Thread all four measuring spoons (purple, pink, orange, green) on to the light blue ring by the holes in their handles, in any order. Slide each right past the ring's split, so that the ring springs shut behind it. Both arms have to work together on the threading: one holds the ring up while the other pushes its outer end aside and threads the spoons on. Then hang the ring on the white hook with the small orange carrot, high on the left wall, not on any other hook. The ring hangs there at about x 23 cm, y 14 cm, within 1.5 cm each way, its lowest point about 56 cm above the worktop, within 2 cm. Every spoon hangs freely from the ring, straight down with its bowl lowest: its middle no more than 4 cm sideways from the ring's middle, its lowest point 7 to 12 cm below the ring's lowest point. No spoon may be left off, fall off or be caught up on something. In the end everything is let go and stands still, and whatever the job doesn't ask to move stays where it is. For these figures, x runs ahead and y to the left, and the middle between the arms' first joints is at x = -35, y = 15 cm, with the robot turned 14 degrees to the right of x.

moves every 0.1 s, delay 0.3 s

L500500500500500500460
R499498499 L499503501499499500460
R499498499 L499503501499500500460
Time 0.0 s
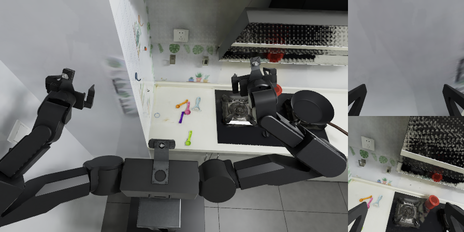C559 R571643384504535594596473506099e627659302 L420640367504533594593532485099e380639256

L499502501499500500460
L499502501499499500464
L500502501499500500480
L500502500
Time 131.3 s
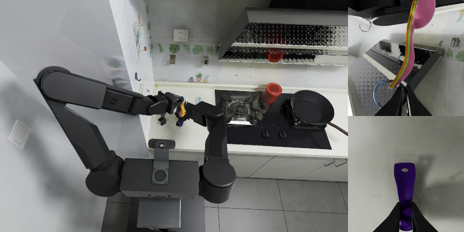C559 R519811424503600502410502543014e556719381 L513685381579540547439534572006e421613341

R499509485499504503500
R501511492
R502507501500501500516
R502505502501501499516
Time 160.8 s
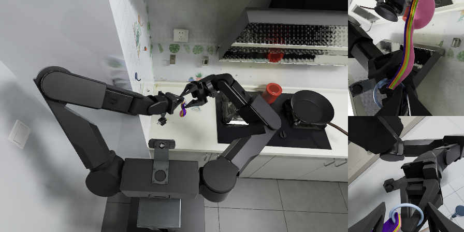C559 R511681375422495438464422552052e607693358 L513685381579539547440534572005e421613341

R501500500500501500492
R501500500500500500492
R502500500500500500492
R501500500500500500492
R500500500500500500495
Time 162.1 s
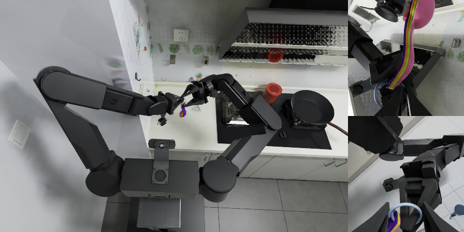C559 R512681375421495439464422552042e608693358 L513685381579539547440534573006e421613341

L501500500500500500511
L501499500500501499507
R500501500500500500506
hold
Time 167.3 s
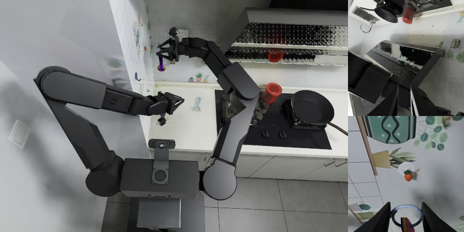C559 R481668437403524511511501599039e574662375 L513686381579540546440534573015e421613341

R496496503
R498496503
R498496502
R498496502
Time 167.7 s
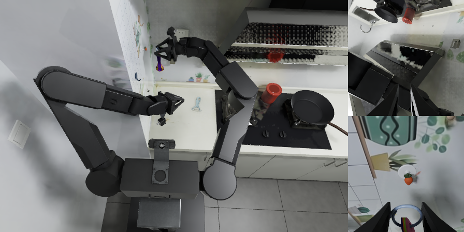C559 R480668437404524511511501599039e573662376 L513686381579540546440534573015e421613341

R499497501
hold
hold
hold
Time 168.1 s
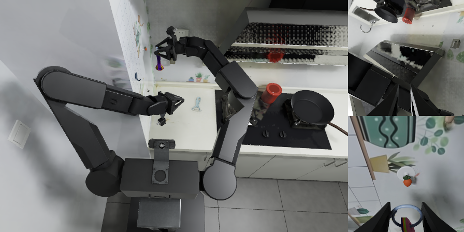C559 R479667438404524511512500599039e572661376 L513686381579540546440534573015e421613341

hold
R495500500
R491500501
R484500501
R481500503
R482500503
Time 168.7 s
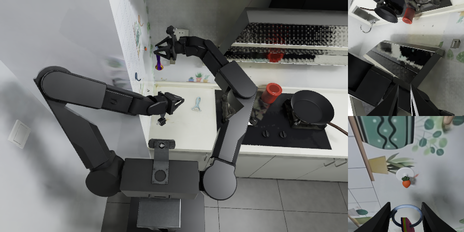C559 R478667438404524511512501599039e571661376 L513686381579540546440534573015e421613341

R483500503
R487500503
R489500502
R490501502
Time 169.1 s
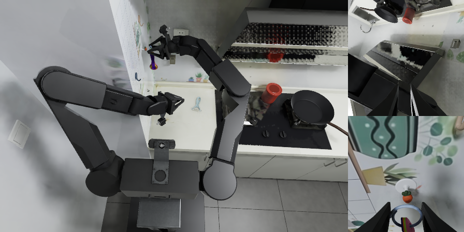C559 R470667439403524511511501599039e565661378 L513686381579540546440534573015e421613341

R491501501
R492503501
R493506500
R496508501
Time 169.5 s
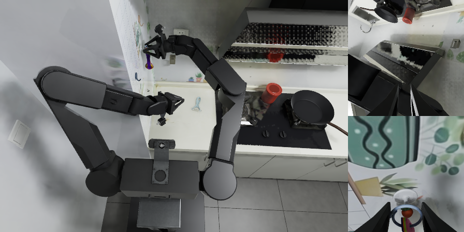C559 R466667440403523511512501599039e562661379 L513686381579540546440534573015e421613341

R498511502
R499509501
R500509500
R500511499e503510503
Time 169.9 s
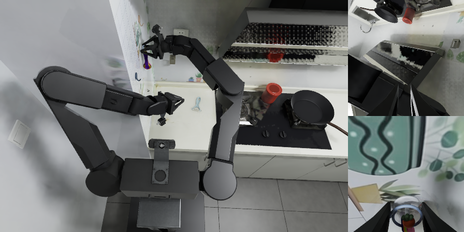C559 R464667440403523512512500599039e560661379 L513686381579540546440534573015e421613341

R501513499e504511503
R501511499
R501509498
R501509498
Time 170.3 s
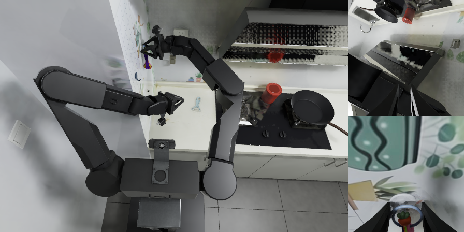C559 R464668441404524513513499599039e560661379 L513686381579540546440534573015e421613341

R501509498
R501508498
R501507498
R500504498
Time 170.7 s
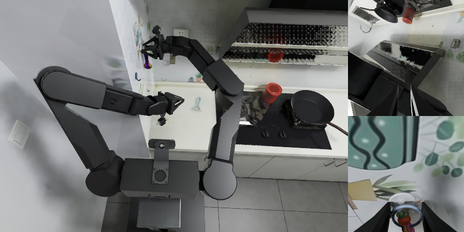C559 R464668441403523513513499599039e560662380 L513686381579540546440534573015e421613341

hold
hold
hold
R500500499500500500516
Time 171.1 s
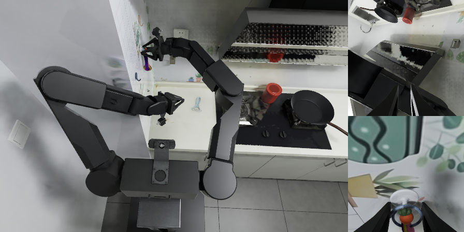C559 R464670440403523512512500599039e561663380 L513686381579540546440534573015e421613341

R500501499500500500516
R500500498500499500511
hold
R502498501
R504498502
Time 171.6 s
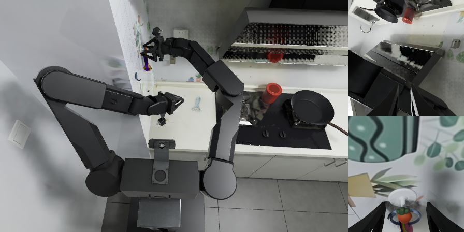C559 R464671440404524512512500599053e561663380 L513686381579540546440534573015e421613341

R509497501
R513496500
R521493501
R527491503
R535488503
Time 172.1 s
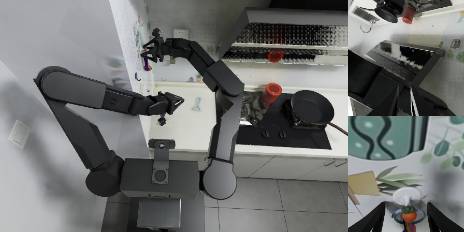C559 R464671439404524511511500599053e562663380 L513686381579540546440534573015e421613341

R537487502
R529488503
R524488502
R520487499
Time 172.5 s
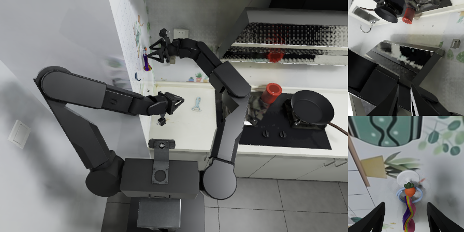C559 R473671438404525510511501599053e568664378 L513686381579540546440534573015e421613341

R522487501e516501495
R521487503e515502495
R517488502
R513493502
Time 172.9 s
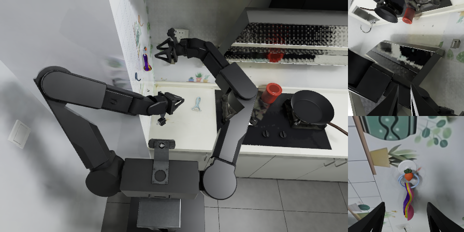C559 R481669437404525510511502599053e574664376 L513686381579540546440534573015e421613341

R512493502
R513492502
R514492502
R514492503
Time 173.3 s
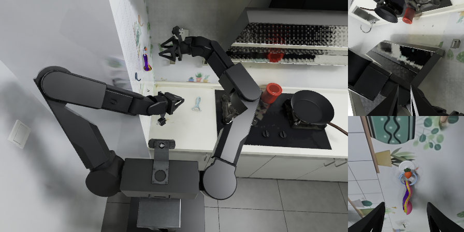C559 R486667437404525511511500599054e578664374 L513686381579540546440534573015e421613341

R511493503
R508494503
R507494503
R507494503
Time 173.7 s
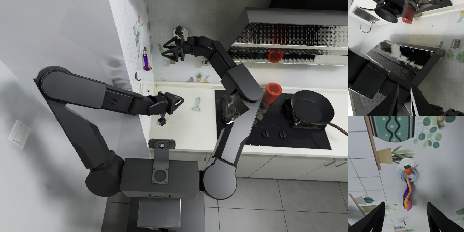C559 R488666436404525510511501599054e579664374 L513686381579540546440534573015e421613341

R507494503
R507494503
R505495503
R503497502
R501498501
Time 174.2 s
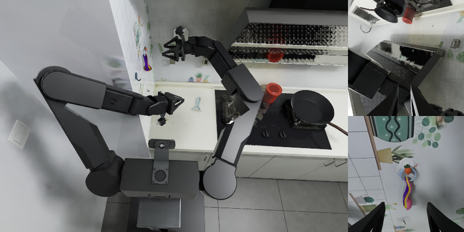C559 R489666437404524511512501599054e580664373 L513686381579540546440534573015e421613341

R501498501
R501498501
hold
hold
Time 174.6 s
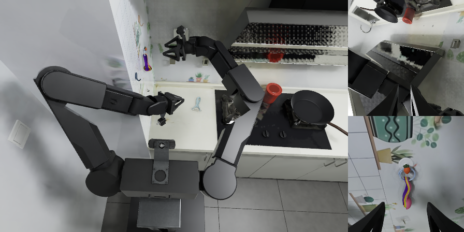C559 R490666437404524511512501599054e580664373 L513686381579540546440534573015e421613341

hold
hold
hold
hold
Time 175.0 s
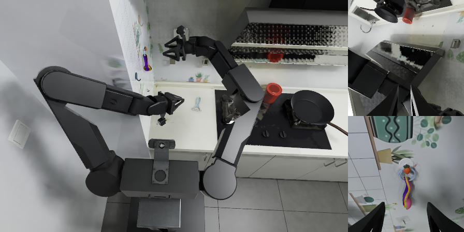C559 R490666437404524511512501599054e580664373 L513686381579540546440534573015e421613341

hold
hold
hold
hold
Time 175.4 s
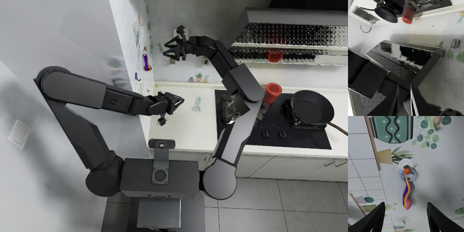C559 R490666437404524511511501599054e580664373 L513686381579540546440534573015e421613341

hold
hold
hold
hold
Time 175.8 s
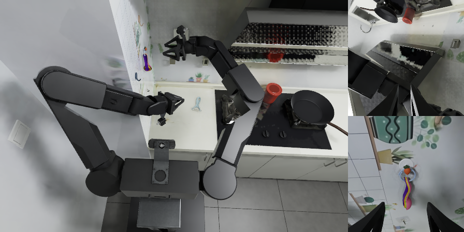C559 R490666437404524511511501599054e580664373 L513686381579540546440534573015e421613341

done
